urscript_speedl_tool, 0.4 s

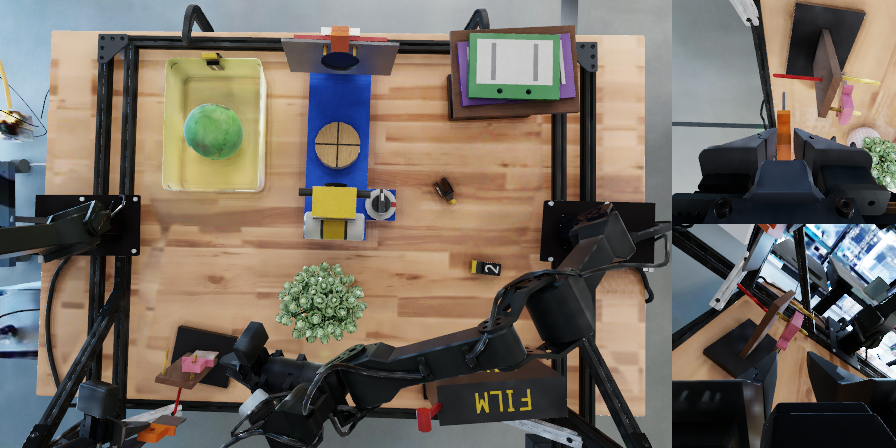R -183 599 -212, -92 40 2, -21 -53 82, 24. L -293 534 -288, 38 92 -9, 8 6 99, 12. Camera 737, -2 100 3, 100 2 0

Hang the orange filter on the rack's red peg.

speedl(in_tool([0.000, 0.000, 0.000, 0.00, 0.00, 0.00]), a=5) # right
rq_move(177) # right
speedl(in_tool([0.015, -0.042, 0.040, 0.06, 0.02, 0.03]), a=5) # left
rq_move(255) # left
